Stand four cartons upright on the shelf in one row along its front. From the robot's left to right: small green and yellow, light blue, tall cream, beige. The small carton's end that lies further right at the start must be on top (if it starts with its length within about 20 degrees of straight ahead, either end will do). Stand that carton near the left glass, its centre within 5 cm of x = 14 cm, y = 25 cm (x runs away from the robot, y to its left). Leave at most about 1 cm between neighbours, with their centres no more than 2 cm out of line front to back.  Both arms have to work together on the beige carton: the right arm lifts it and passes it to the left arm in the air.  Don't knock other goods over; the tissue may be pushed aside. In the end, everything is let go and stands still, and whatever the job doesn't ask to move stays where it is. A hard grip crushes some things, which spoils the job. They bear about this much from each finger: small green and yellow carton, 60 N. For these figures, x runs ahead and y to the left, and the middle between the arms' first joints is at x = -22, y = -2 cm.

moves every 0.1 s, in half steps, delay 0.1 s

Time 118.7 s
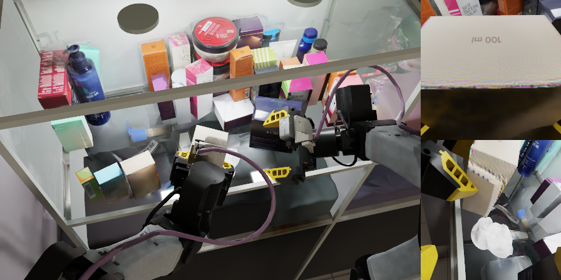C557 R529677363408535514503469595094 L499676356506542591595526482063

R505508495 L443490505512422485490
R503504494 L439498503510422487490
L436504498510422487490
L436512496509424489490
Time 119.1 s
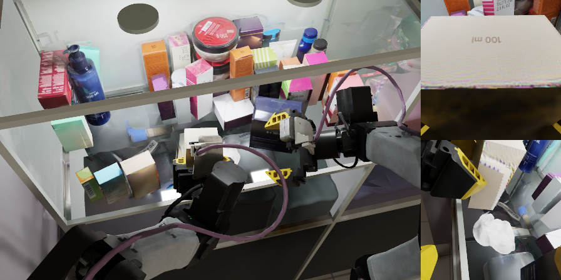C557 R529678362408537515504470595094 L497677357485542590598516509063

L436516494509428493490
L430518498508436497490
L427518501508444501490
L434508500509456507490
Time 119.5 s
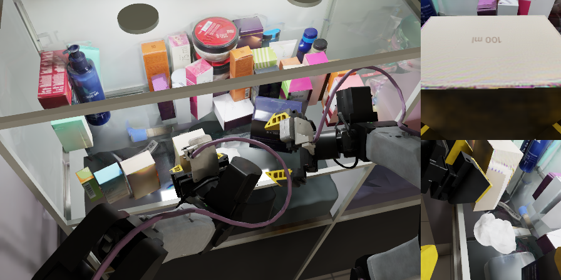C557 R529678362408537515503470595094 L493682358469546583595507532063

L438506497509466513490
L442504495508474517490
L444506493508480519490
L443512491508482521490
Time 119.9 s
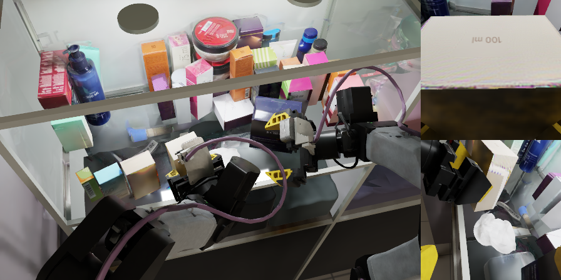C557 R530678362408537515503470595094 L491685358465547581592503538063

L447514490506484521490
L453510492506484521490
L456506495506484519490
L457508493506484519490
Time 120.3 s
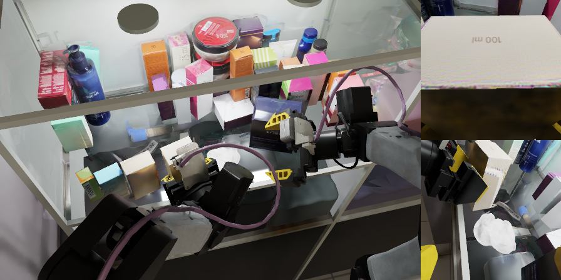C557 R530678362408537515503470595094 L488688357464546581592503539063

L457510491504484519490
L457506491504484521490
L461502493504484521490
L459500493502484520490
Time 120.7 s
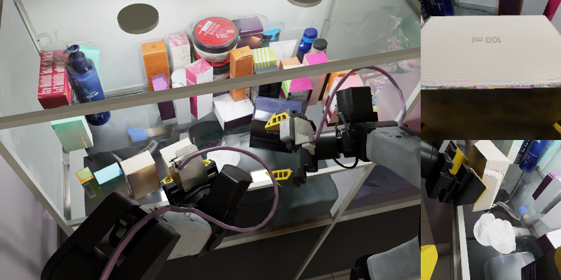C557 R530678362408537515503470595094 L488689357464545582592502539063

L459500491502484520490
L459500491502484520490
L459500491502484520490
L461500491502484520490
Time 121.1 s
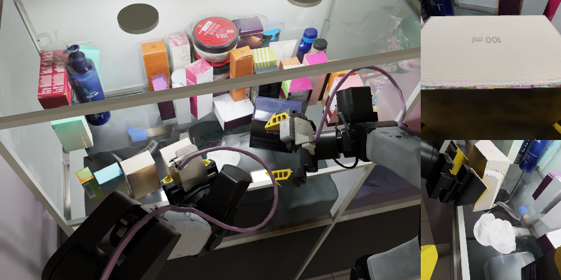C557 R530678362408537515503470595094 L487689357463545582592503539063

L465500490502484518490
L471498491500488514490
L479496491501490510490
L487496494501494506490
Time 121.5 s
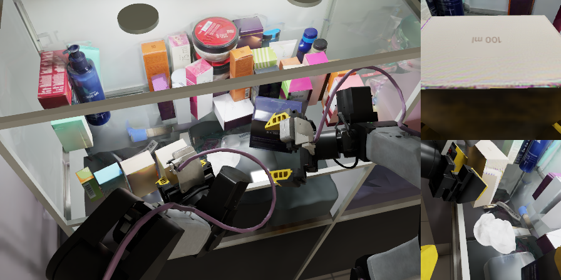C557 R530678362408537515503470595094 L484689356458542580590508543063

L492496497
L498496500
L502496502
L502496502
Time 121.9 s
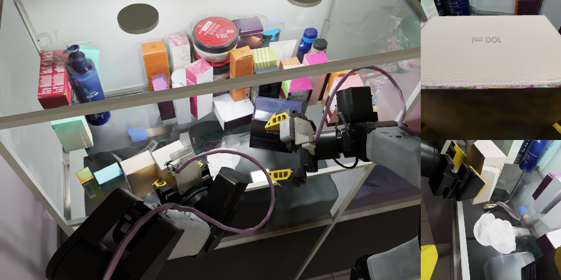C557 R530678362408537515503470595094 L483689356455541579589510545063

L502496502
L502496502
L502496502
L502496502
L502496502
L502498502
L502496502
hold
L502498502
L502498502
L502498502500500498530
L502498502500500498530
L504498500500500498519
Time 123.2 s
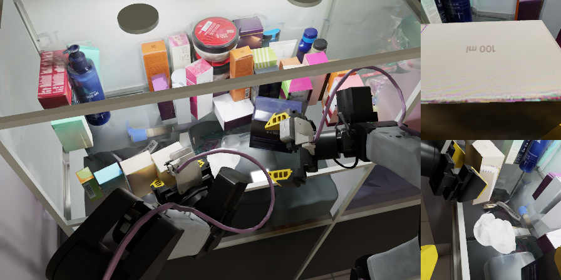C557 R530678362408537515503470595094 L482689356454540579588510546082

L506504499
L504508498
L504508496494504499500
L508502485496502500500
L511496471496500500500
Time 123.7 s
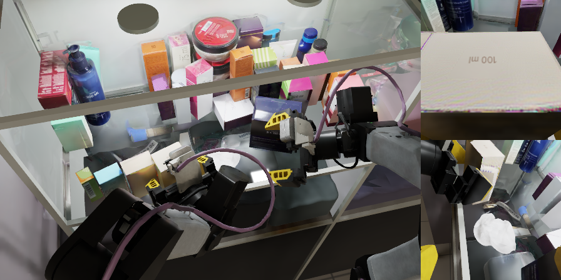C557 R530678362408537515503470595094 L482688356453539579588510547092

L517486462
L521480456
L516470450
L509464443496494504500
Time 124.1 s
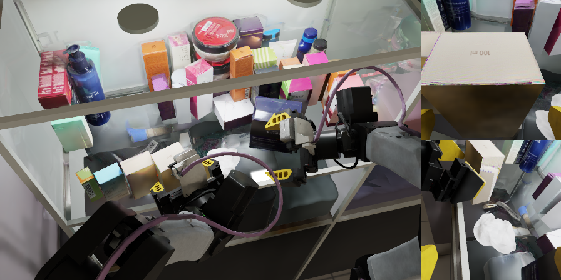C557 R530678362408537515503470595094 L487683351456540580589507545092

L504472448495496505500
L501482456493498507500
L492500469493498509500
L490508479493498509500
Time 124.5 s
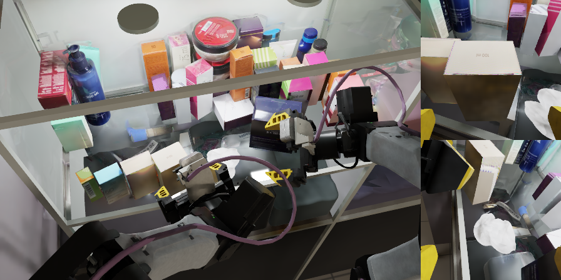C557 R530678362408537515503470595094 L489678346457541580589506545092

L491506487495498505500
L495504491
L497502494
L497502494
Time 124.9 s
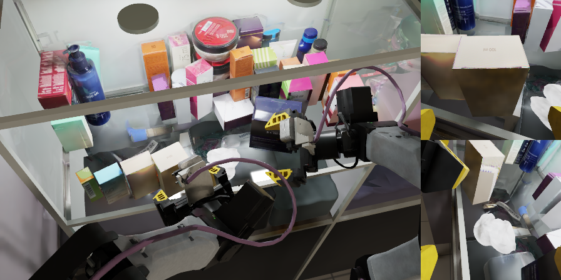C557 R530678362408537515503470595094 L488679345455542579589508546092

L498502496
hold
hold
hold
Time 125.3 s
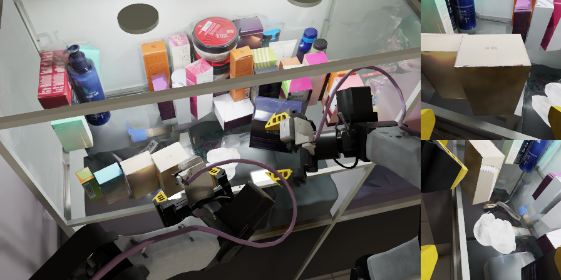C557 R530678362408537515503470595094 L488679344455542579588509546092

hold
hold
hold
hold
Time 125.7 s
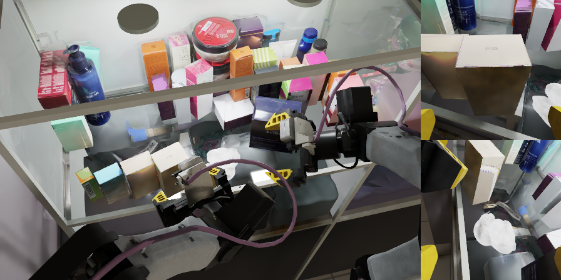C557 R529678362408537515503470595094 L488679344455541579588509546092

hold
hold
hold
hold
